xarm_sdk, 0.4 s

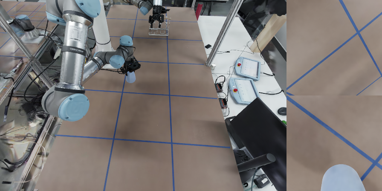R 271 -342 182, -1 13 -99, -81 -59 -8, 61. L 452 131 276, -3 -60 -80, 78 -52 36, 87. Camera 415 -1135 1006, -3 58 -81, 100 6 1
right.set_servo_cartesian([270.9, -342.1, 181.8, -175.7, 6.4, -53.6])
right.set_gripper_position(590)
left.set_servo_cartesian([452.3, 130.8, 276.4, 155.8, 29.0, 44.0])
left.set_gripper_position(842)

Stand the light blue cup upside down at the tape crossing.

right.set_servo_cartesian([202.0, -398.7, 117.5, -180.0, -0.2, -51.1])
right.set_gripper_position(208)
left.set_servo_cartesian([474.0, 299.2, 277.4, 165.4, 12.3, 22.7])
left.set_gripper_position(462)
